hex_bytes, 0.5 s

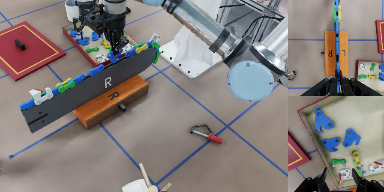R -203 832 1093, 9 95 -29, 96 0 29, 78. L -64 668 805, 0 100 0, -66 0 76, 8. Camera 904, 5 75 66, 100 -7 0

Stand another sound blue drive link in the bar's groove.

8008008008008008001CF80780483F81B8007E9FFA
